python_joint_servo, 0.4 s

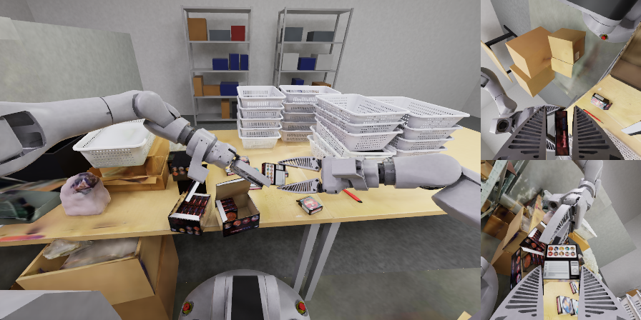R joints -92 -59 4 -112 14 19 51, 245 -109 240, 42 85 -33, 70 -7 71, 68. L joints 4 48 83 -86 94 -54 49, 221 -46 232, -17 -85 -50, 73 23 -64, 48. Base. Camera -239 24 581, 86 -1 -51, 0 -100 1
right.servo_j([-1.610, -1.028, 0.076, -1.957, 0.249, 0.330, 0.882])
right.gripper.move(0.068)
left.servo_j([0.073, 0.840, 1.450, -1.505, 1.640, -0.936, 0.854])
left.gripper.move(0.048)
base.move(0.000, 0.000, 0.000)

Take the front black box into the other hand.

right.gripper.move(0.061)
left.servo_j([0.041, 0.871, 1.457, -1.493, 1.683, -0.946, 0.942])
left.gripper.move(0.080)
